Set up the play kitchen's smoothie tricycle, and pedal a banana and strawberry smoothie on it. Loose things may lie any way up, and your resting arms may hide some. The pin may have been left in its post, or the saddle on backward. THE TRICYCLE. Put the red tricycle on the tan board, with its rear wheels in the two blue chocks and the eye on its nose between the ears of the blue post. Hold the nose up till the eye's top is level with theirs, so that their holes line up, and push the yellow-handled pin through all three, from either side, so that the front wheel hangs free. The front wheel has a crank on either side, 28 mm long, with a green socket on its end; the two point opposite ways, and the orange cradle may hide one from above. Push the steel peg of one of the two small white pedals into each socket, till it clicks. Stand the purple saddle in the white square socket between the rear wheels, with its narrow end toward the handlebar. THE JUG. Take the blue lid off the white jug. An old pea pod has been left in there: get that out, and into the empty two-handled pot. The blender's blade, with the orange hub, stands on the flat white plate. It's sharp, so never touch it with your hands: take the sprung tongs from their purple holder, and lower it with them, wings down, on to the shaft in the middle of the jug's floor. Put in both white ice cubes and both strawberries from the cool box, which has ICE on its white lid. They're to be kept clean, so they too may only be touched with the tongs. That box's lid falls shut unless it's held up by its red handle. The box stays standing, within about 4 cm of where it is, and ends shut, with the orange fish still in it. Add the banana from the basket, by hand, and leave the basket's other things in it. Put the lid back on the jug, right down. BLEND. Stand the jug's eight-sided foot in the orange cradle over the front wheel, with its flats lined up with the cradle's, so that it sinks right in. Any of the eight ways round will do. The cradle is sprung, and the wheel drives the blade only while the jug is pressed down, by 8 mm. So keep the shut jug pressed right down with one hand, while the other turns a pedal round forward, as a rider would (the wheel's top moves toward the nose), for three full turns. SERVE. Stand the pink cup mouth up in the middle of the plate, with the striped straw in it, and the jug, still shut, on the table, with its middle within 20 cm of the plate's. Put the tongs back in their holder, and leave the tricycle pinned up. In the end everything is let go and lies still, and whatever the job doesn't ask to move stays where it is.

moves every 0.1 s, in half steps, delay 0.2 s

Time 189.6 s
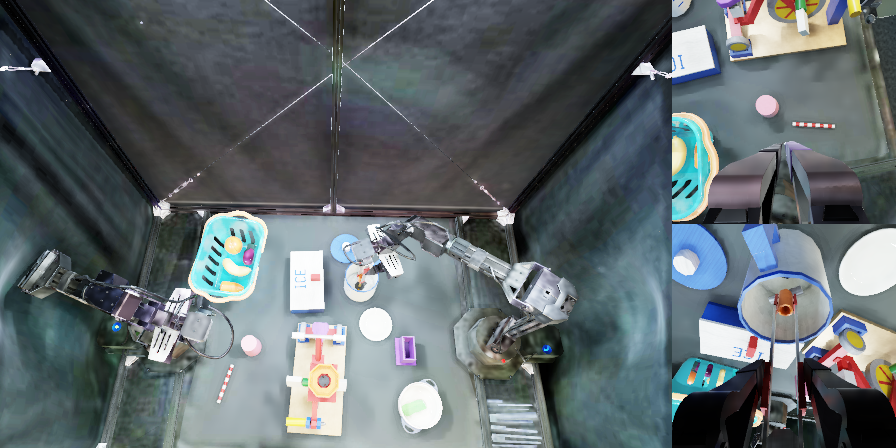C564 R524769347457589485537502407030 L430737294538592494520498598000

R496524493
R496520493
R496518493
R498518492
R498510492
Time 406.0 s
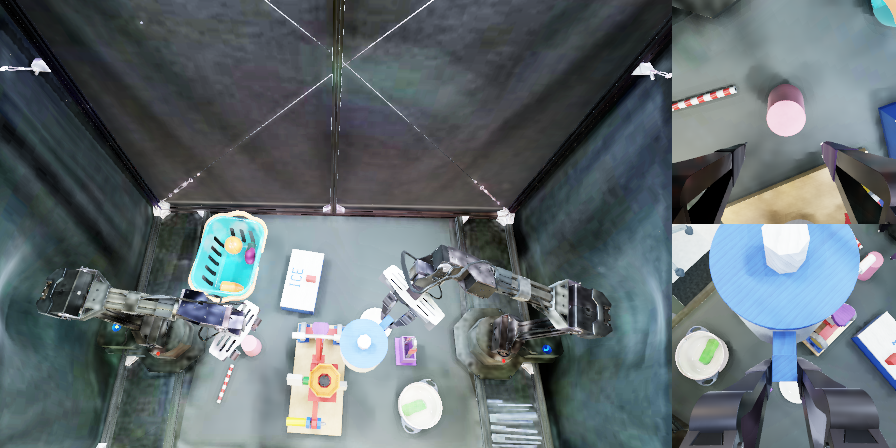C564 R534728301460586466433498574017 L444781302501600497448498415059

R547510561
R542514564
R541516562
R534522566
R531528568
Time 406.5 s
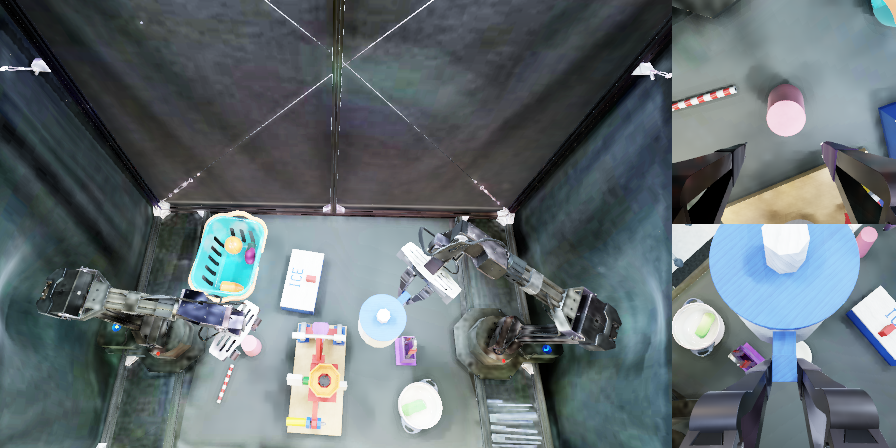C564 R544730315461586467433498574017 L444781302501600497448498415059

R525528566
R523532569
R521536570
R519536567
R518544565
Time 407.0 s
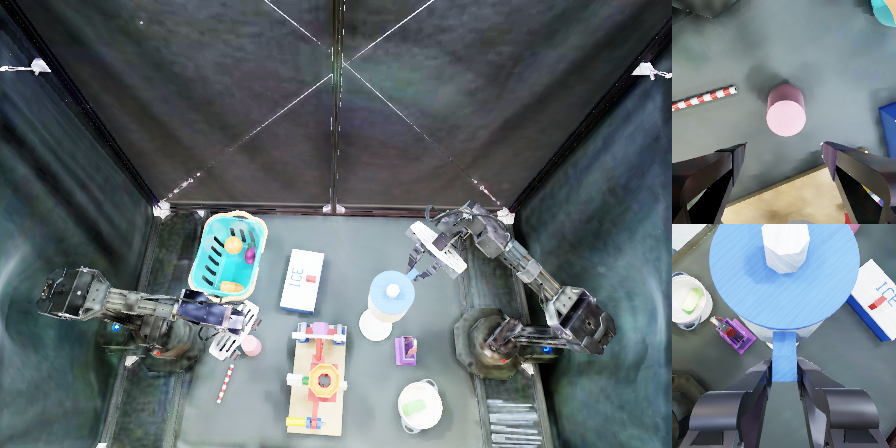C564 R551734330460586467433498574017 L444781302501600497448498415060

R517550563497502499490
R515550560
R512558554
R512566550
R511568546
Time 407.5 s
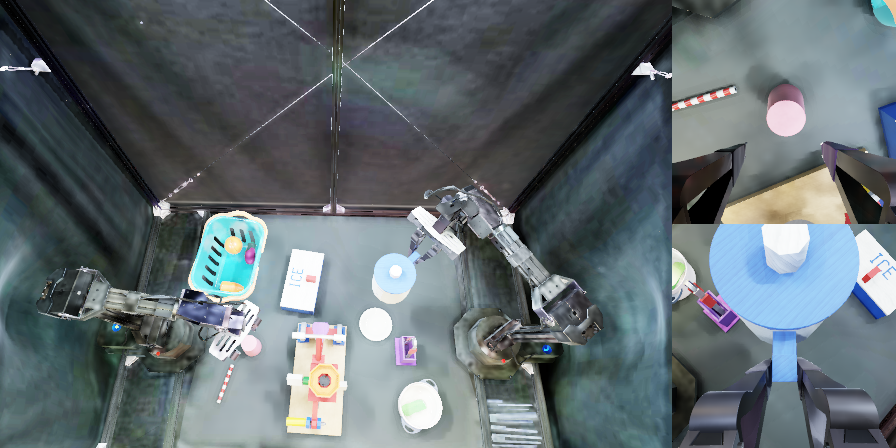C564 R554743345461586467433498574017 L444781302501600497448498415060

R509572543
R507574539
R507574535
R504574534
R506576533
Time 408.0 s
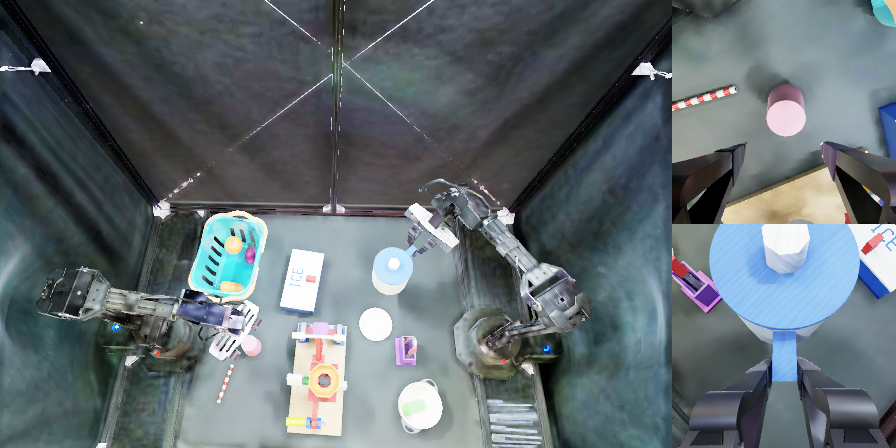C564 R556758354462586467433499574017 L444781302501600497448498415060

R507570530
R506548520
R504540516
R505538513
R505536513
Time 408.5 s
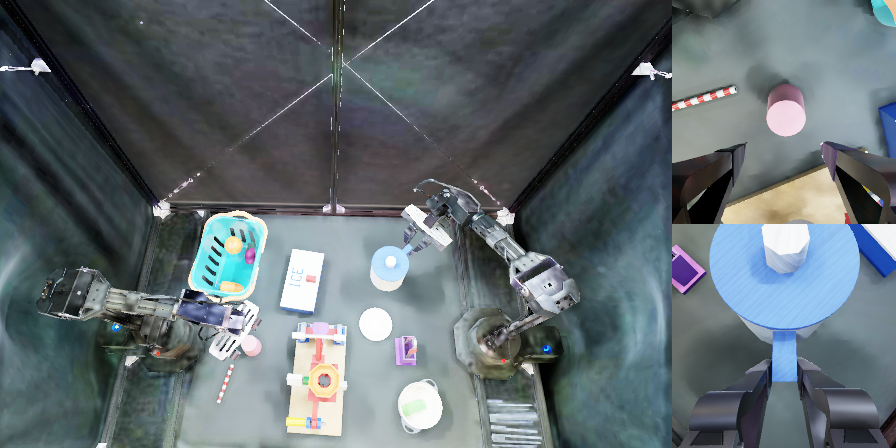C564 R556771361462586466433499574017 L444781302501600497448498415060

R506530511
R505526506
R503520505
R505518504
R505516504
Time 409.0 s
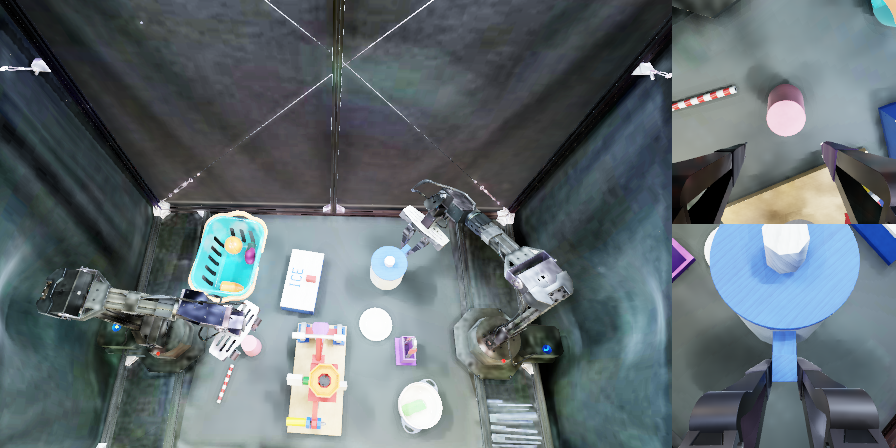C564 R557778364462586466433499574017 L444781302501600497448498415060

R505518504
R504516503
R504510498
R504504498
R503502496
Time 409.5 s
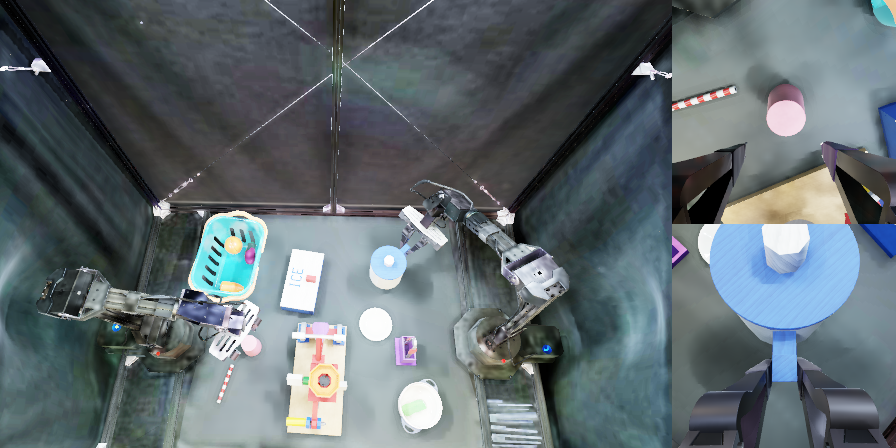C564 R557781365462586466433499574017 L444781302501600497448498415060

R503500496
R503502496
R503500496
R503502496
R503502496
R504502495
R504500495
R503502496
R504500495
R503502496
R503506494493504508490
R506510495489506514490
R509526495490506512490
R504534495494504505490
R502532495
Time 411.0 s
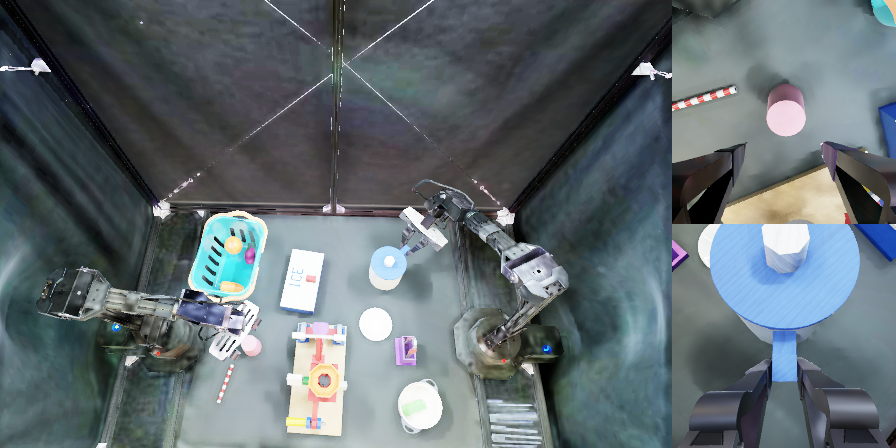C564 R557783365458584464433498574017 L444781302501600497448498415060

R501528493
R500524491
R498520492
R498518492
R500518491
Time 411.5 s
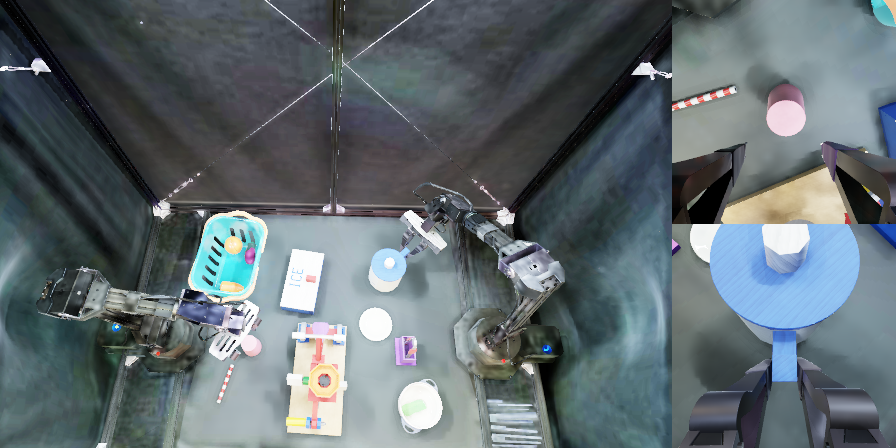C564 R558789366457583464434499575017 L444781302501600497448498415060

R500514491
R497508490
R500504491
R499502494
R498500496498498501490
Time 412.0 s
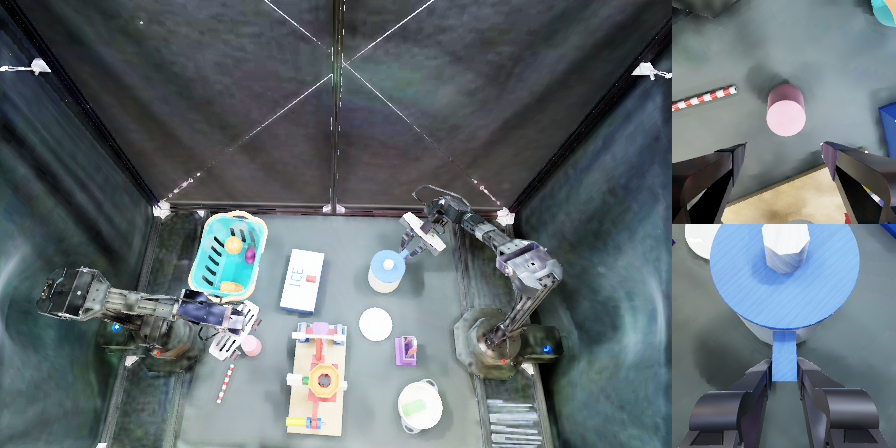C564 R557792366457583464434499575017 L444781302501600497448498415060

R498500496500500500520
R498502496500500500520
R499500498501500502517
hold
hold
hold
